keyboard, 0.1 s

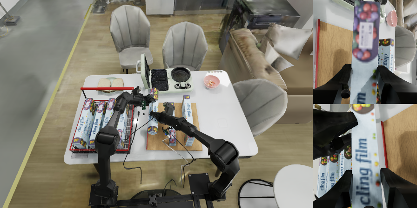R -17 862 506, -59 59 55, 71 71 -1, 41. L -43 858 604, 66 67 34, 71 -70 -1, 37. Camera 1055, -1 82 57, 100 1 0

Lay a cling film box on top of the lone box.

R> x19 L> z25
